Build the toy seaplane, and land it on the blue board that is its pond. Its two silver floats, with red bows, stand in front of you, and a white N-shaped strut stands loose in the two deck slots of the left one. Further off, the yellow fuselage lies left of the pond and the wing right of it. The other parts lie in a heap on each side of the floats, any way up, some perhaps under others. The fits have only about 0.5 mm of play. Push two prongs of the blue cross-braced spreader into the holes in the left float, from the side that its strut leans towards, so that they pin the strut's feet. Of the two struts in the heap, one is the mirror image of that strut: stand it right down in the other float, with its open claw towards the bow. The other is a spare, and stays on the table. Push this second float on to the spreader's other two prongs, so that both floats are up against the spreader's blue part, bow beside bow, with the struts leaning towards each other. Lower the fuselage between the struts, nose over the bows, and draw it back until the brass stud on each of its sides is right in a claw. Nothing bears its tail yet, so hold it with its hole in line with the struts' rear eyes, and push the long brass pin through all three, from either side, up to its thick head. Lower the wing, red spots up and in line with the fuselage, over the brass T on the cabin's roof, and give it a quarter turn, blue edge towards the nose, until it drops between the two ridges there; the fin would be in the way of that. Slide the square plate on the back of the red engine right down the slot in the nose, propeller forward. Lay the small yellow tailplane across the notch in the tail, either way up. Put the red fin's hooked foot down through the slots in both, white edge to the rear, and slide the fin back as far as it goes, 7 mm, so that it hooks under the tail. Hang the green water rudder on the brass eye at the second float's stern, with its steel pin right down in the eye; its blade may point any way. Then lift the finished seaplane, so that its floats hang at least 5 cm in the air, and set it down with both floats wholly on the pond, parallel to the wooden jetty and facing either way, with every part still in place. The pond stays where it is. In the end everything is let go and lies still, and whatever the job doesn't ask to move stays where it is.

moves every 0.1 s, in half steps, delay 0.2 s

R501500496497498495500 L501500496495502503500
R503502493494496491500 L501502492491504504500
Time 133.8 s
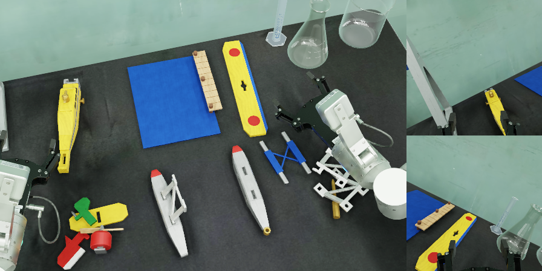C558 R538682387449511585578464551071e610656265 L426678357501508600596529496071e424654214

R507498485491490484500 L505502483482510511500
R510500478486488477500 L509504475475514514500
R511498474482486474500 L509498471472516517500
R509496473482482474500 L509500471470518517500
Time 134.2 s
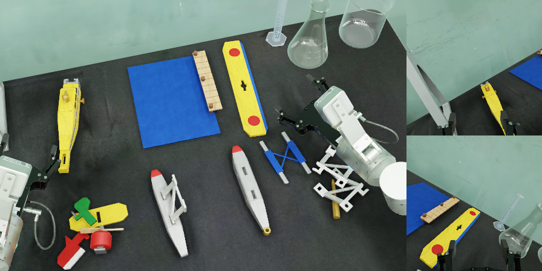C558 R538683385447521582572461557071e613654265 L426679355505519598594533489071e420651212

R511494476485482473500 L507498473472520517500
R513494476485484473500 L505496474472518517500
R509496473483482472500 L505498474472518517500
R511494476483482472500 L504496476473520515500
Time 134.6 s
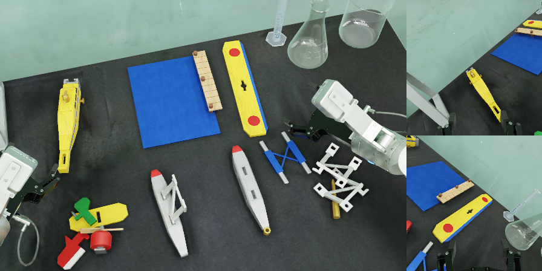C558 R540684379443542571556457570071e621646268 L428681349514541590587539469071e412643210

R512492478485482473500 L502498476472520517500
R510492478484480475500 L500496478472520517500
R510494478484480475500 L502496478473520515500
R514494480484482475500 L500496480475520516500
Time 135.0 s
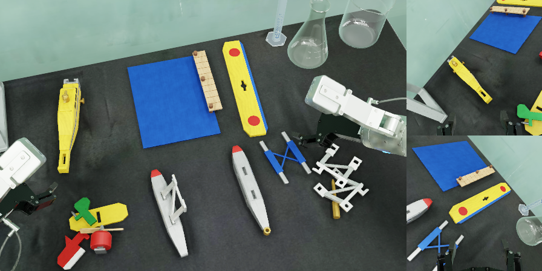C558 R542684373445562556537458583071e625638273 L430682343521561577576539448071e405636213

R514494480484482475500 L502498478475520516500
R514494480484482475500 L500498478473520513500
R512496480482480476500 L500496478473522513500
R512496480482480476500 L498496479473522513500
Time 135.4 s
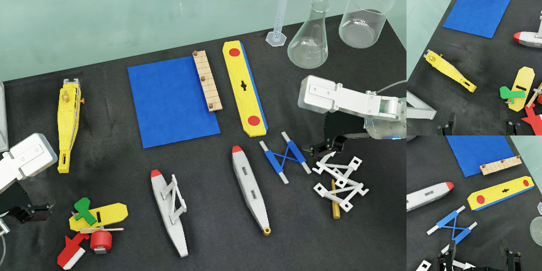C558 R544684368450576541520464591071e625633278 L431683338524575561565535432071e402630218

R512494482482480476500 L502498480473522513500
R508494479482480478500 L504498480473522511500
R508494481484480479500 L504498480475520512500
R505496485485482481500 L501498484478518510500
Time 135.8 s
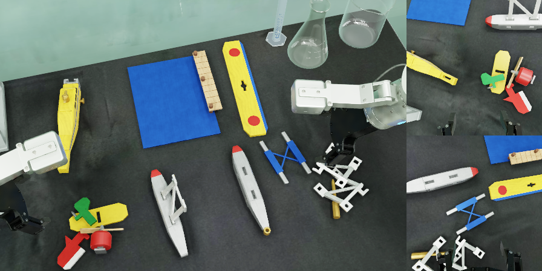C558 R547684361461590520498478597071e622627287 L431684331525590537547522415071e400625228

R502496490490486488500e488464530 L504498489485514505500e496466534
R502498490492490490500e493460525 L501498492487512504500e492462529
R512498492490490488500 L494498489486512508500
R510498490490490488500 L498498489486512508500
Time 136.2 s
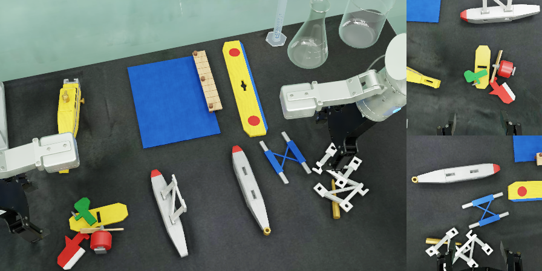C558 R548684357470595506484489598071e618622293 L433684327524595520536511407071e400621236

R503498493494492491500 L501498492489510504500
R501498492493492493500e490466519 L501500494489508502500e498468522
R503498493493492493500e490458521 L499500494491508504500e498462524
R506498501497496493500 L494498499495504505500
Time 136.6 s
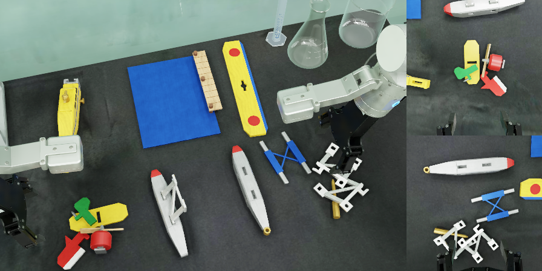C558 R550684355477597498477497597071e616618296 L433684324522597509528503404071e400617240

R501498504
hold
hold
hold
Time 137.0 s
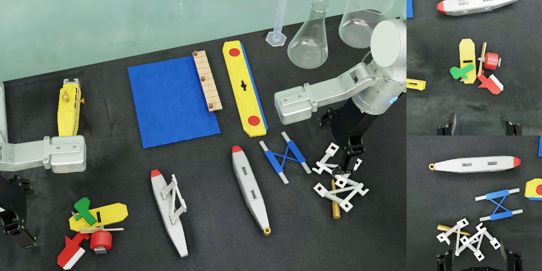C558 R550684354480598495475499597071e615613299 L433684324520598505526500403071e400613243

hold
R502504500500494500500
R506508503500488500500
R511516506500476500500
R517522509498468500500e488480512
R521524510498464500500e485476515
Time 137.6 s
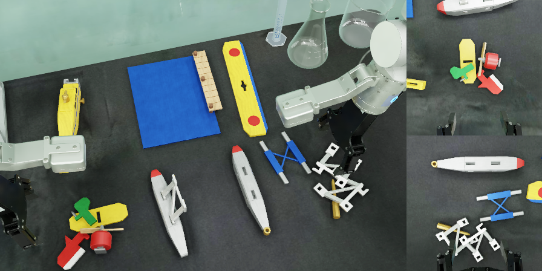C558 R551685355480598494467499595071e614613299 L433684324520598505526500403071e400613243

R524522515500464500500
R520524514500464500500
R518524512500468500500
R511518506498478502500e483482513
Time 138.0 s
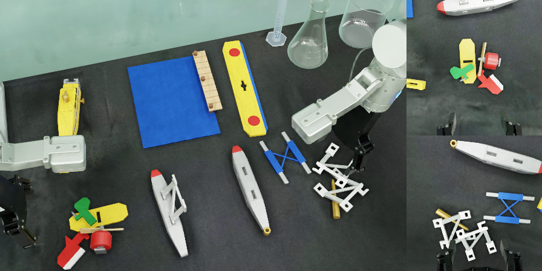C558 R555689357482598488443500582071e611610302 L433684324520598505526500403071e400613243

R511514504498484502500e486476512
R515510509500484498500
R511510508500484500500
R507512505500484502500
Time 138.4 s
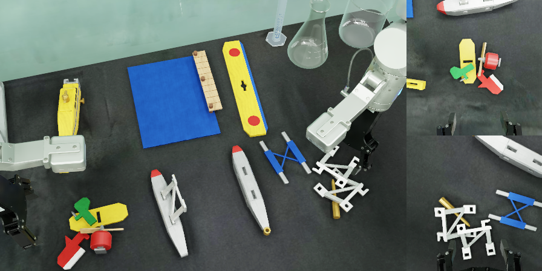C558 R557693358483597484430500572071e608608304 L433684324520598505526500403071e400613243

R507510503500490500500e488482508
R506510501500492500500e486478510
R511506506500488498500
R507504505500492500500
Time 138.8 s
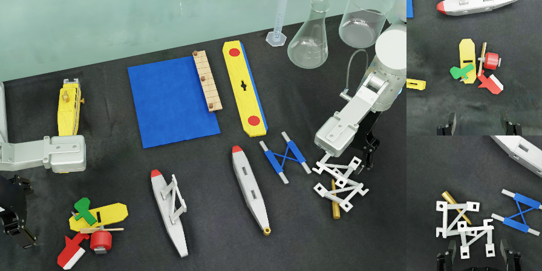C558 R558695358483597482424499565071e606607305 L433684324520598505526500403071e400613243

hold
hold
hold
hold
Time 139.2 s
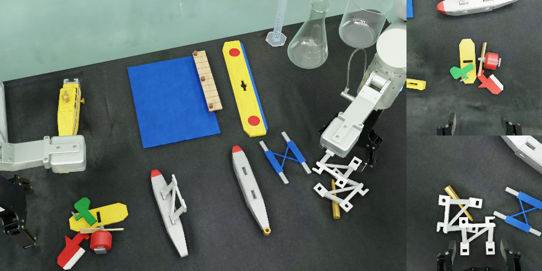C558 R559695359484597481421499561071e604606306 L433684324520598505526500403071e400613243

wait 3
R498506498
R498512498
R498510498
R498510498e489486506
R500512498e486482508
R504512501
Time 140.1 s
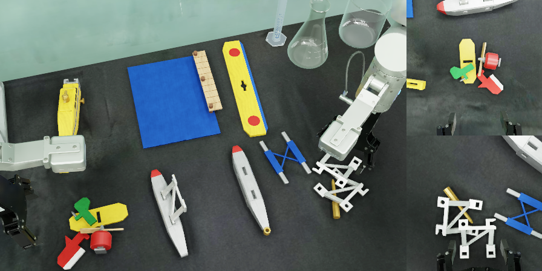C558 R558697359484597481421499561071e604606306 L433684324520598505526500403071e400613243

R502510500
R498512500
R500514498
R500512498e487490506
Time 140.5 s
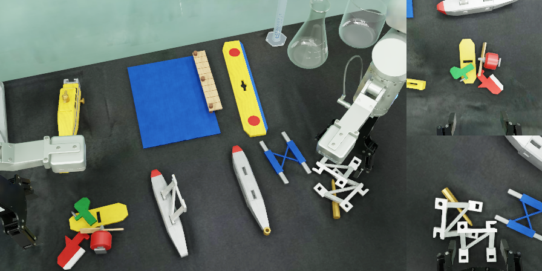C558 R558699359484597481421499561071e602605307 L433684324520598505526500403071e400613243

R500512498e484488507
R504508501
R502504500
hold
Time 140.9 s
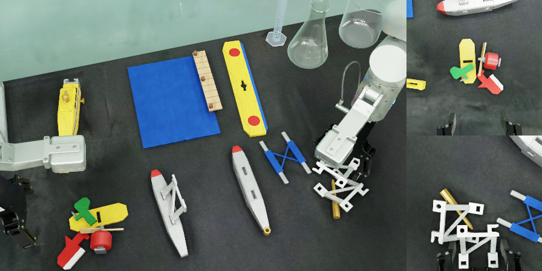C558 R558702358484597481421499561071e600604308 L433684324520598505526500403071e400613243

R500500502500500498460
R500500500500500498460
R500500500500500500460
R502500500500500500460
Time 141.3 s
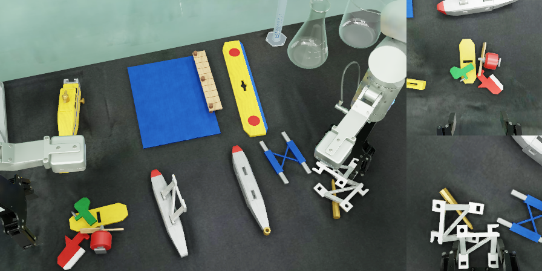C558 R558703358485597481421499561059e600604308 L433684324520598505526500403071e400613243

R502500500500500500460
R500500500500500500460
R500494500
R500488500
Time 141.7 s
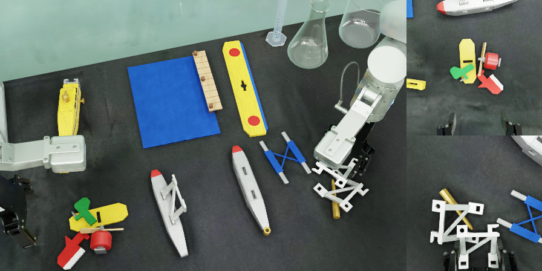C558 R558703358485597481421499561055e600604308 L433684324520598505526500403071e400613243

R500486500
R500486500
R500484500e495478503
R498486502e491476504
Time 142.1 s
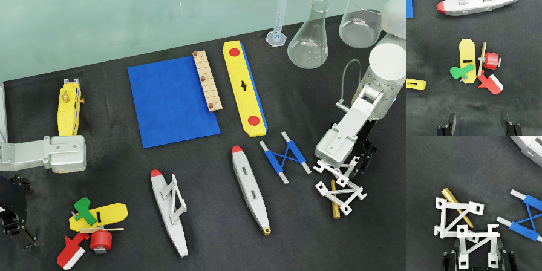C558 R559701358485597481421500561055e600603308 L433684324520598505526500403071e400613243

R500486502
R496486499
R498488500
R500494500
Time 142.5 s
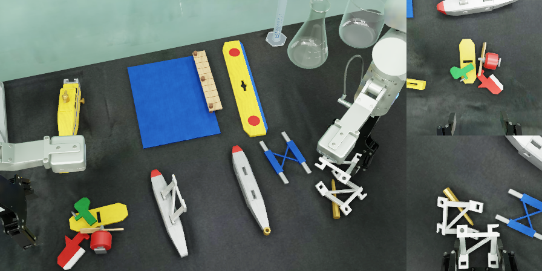C558 R559698358485597481421499561055e600599308 L433684324520598505526500403071e400613243

hold
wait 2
R506498511502500498490
R514500523505500497490
R522506535507500493490
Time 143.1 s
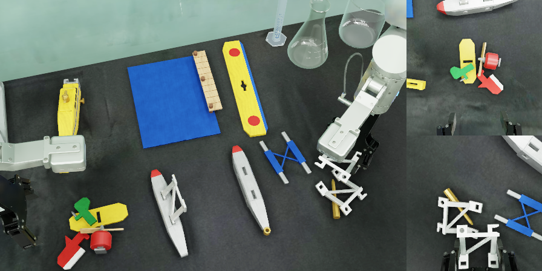C558 R559697359485597481421499561055e600599308 L433684324520598505526500403071e400613243

R520512532507500493490
R518514526507500495490
R516512521505500495490
R508506512
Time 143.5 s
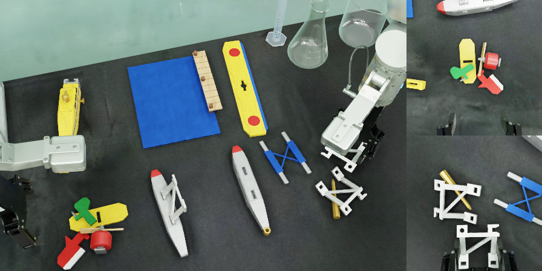C558 R563698365488598486421499561055e598599309 L433684324520598505526500403071e400613243

R505508507
R505512507502498498490
R507516507
R505514505502500498490
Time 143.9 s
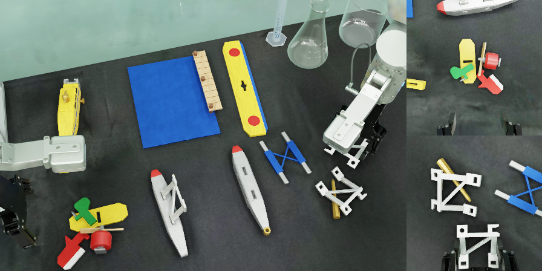C558 R565700367490599488421499561055e597601310 L433684324520598505526500403071e400613243

R505514505
R502512502
R500512500
R500508500
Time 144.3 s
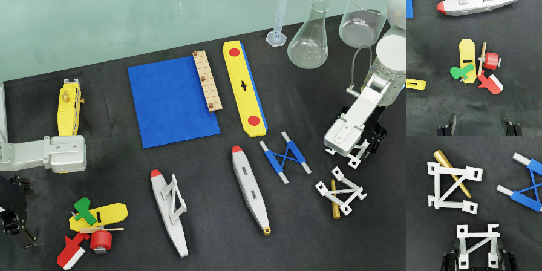C558 R566702368491599490421499561055e596602310 L433684324520598505526500403071e400613243

hold
hold
hold
hold
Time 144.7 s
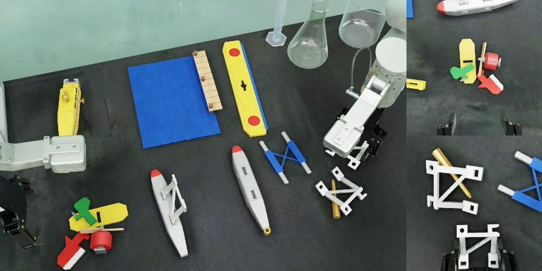C558 R566703368491599490421499561056e596603310 L433684324520598505526500403071e400613243

R498502500500498498514
R498502500500500498511
R500502500500500500509
R500500500
hold
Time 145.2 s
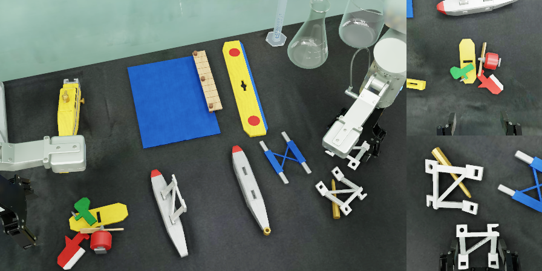C558 R566704369492599490421500561065e595603310 L433684324520598505526500403071e400613243

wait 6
R500492500
R500482500
R500472500502492500505
R500466500504486503505
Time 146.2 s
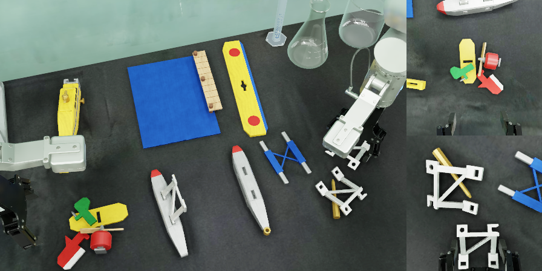C558 R566703369492599490421500561065e596602310 L433684324520598505526500403071e400613243

R498470498505476505500
R497480493507468505500
R494488489507466503500
R492490486507466503500
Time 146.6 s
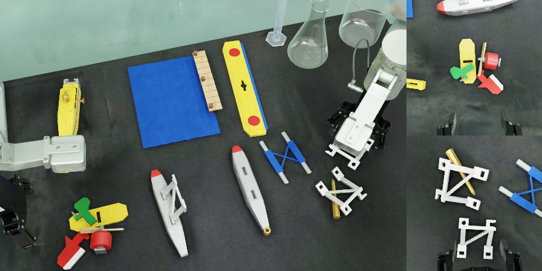C558 R565697368491599492413496550070e599598309 L433684324520598505526500403071e400613243

R491492484507464503500
R491496482507464503500
R487498481506464503500
R487498481506466503500
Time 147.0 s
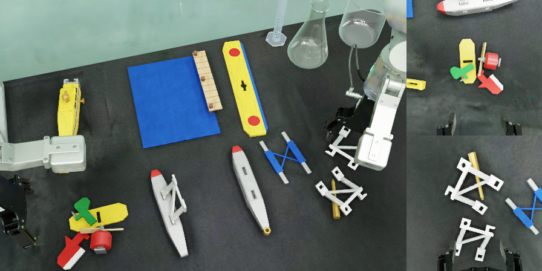C558 R564695367490599495405492529070e602595308 L433684324520598505526500403071e400613243

R487498481507466503500e522504490
R488498479507464503500e525506488
R484500479505464505500
R484502479506464503500
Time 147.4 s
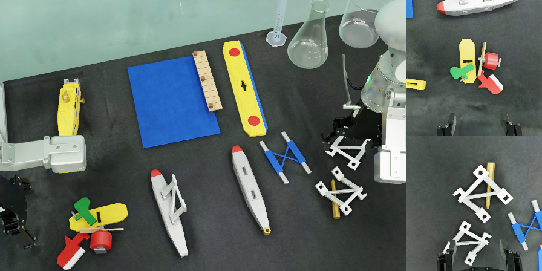C558 R562695363490599498401490499070e606595306 L433684324520598505526500403071e400613243

R486502479507466503500
R484500475507464503500
R486500475507464503500
R484502477507464503500
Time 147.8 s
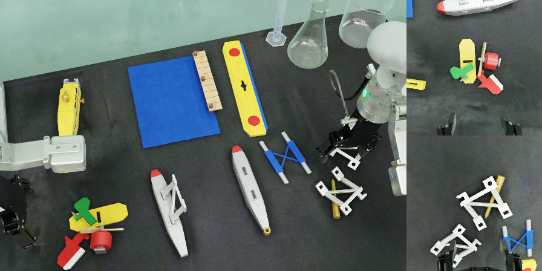C558 R559695359488599500404489473070e609596304 L433684324520598505526500403071e400613243

R486502477506466501500
R488502477506470501500e505486497
R491502484504480501500e500482498
R498500487504482499500
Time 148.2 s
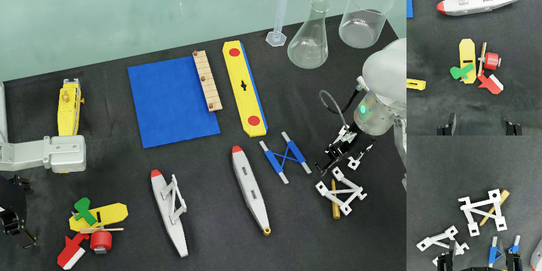C558 R556696355486599503415489449070e612596302 L433684324520598505526500403071e400613243

R492500486506478501500
R493502484504478501500
R496502487502484498500e498486500
R496500489504486499500e496484501
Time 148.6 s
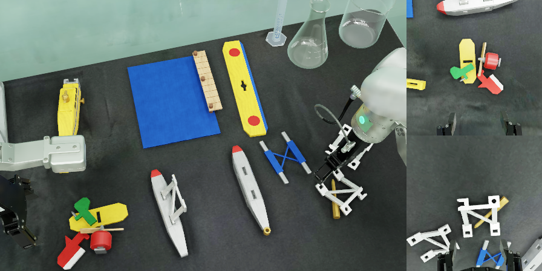C558 R555696353485599504422491438070e613594302 L433684324520598505526500403071e400613243

R497500493502490500500
R499500496
hold
hold
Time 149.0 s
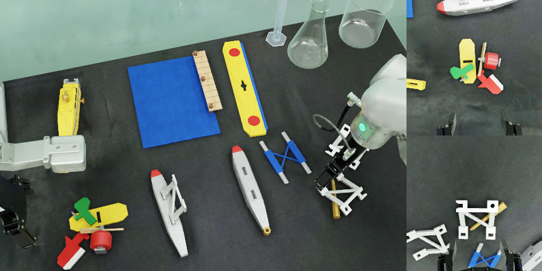C558 R554696351485599504428492431070e613592302 L433684324520598505526500403071e400613243

hold
R505500493498500500500
R510498488496500499500
R515496485492500500500
R517496485492500500500
R516498491
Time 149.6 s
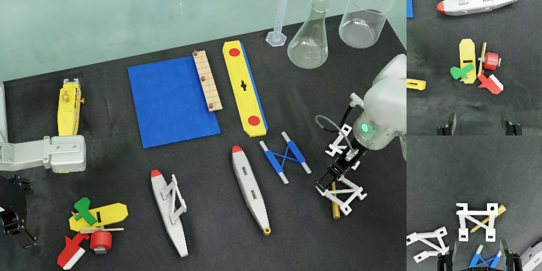C558 R555696350485599503429491431070e613592301 L433684324520598505526500403071e400613243

R514498490496500501500
R508500491
R509500494496500499500
R512498492496500499500
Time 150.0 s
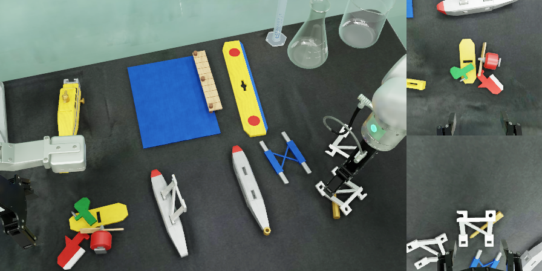C558 R558695347484599499429488431070e615591300 L433684324520598505526500403071e400613243

R512498492496500501500
R507498495
R504500499
hold
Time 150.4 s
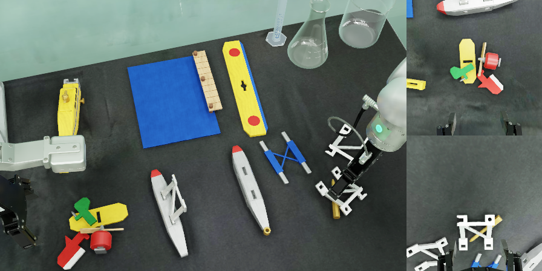C558 R559695346484599496429485431070e616591300 L433684324520598505526500403071e400613243

hold
R502506500
R500512500
R500510498
R498512498
R498514498
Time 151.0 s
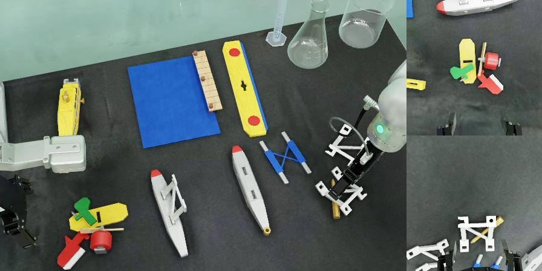C558 R560696346484599496429485431070e616591300 L433684324520598505526500403071e400613243

R498518498
R498514498
R498514498
R498516498
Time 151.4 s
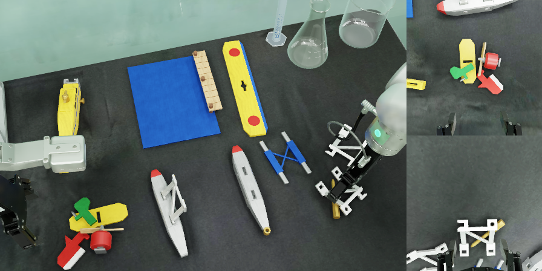C558 R559698346484599496429485431070e615592300 L433684324520598505526500403071e400613243

R498514498
R500512498
R500512500
R500508500
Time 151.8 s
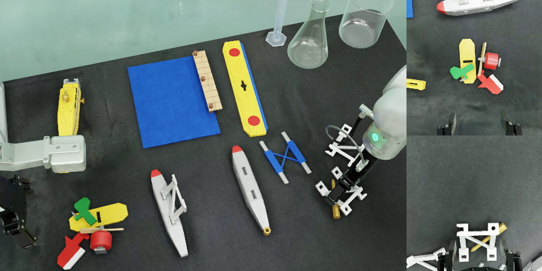C558 R559701346484599496429485431070e615593301 L433684324520598505526500403071e400613243

R498504498
R498502498500500498460
R498502498500500498460
R496502497498498500460
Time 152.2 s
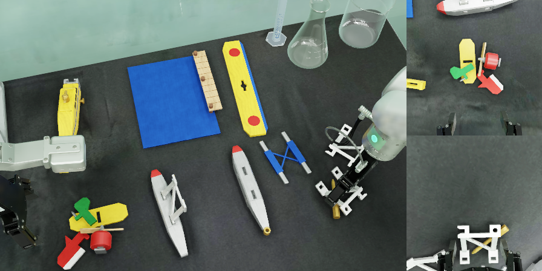C558 R560702346484599496429486431064e614594301 L433684324520598505526500403071e400613243

R496502497498498502460
R500502500500500500460
R500502498500500500460
R500494498
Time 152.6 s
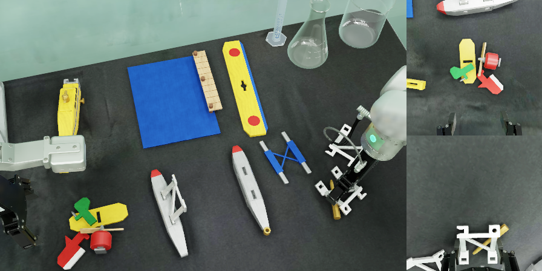C558 R559702346484599495429485431055e614594301 L433684324520598505526500403071e400613243

R500500500
R500500500
hold
hold
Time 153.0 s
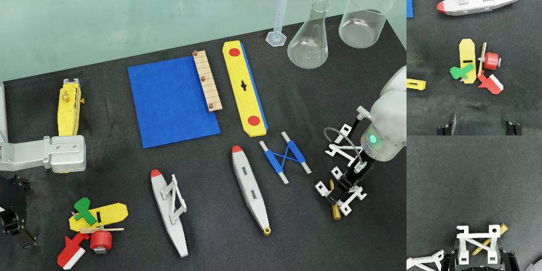C558 R559702345484599495429485431055e614594301 L433684324520598505526500403071e400613243

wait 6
R500490500
R500478502
R500472502
R500472502
R498482502
R496492501
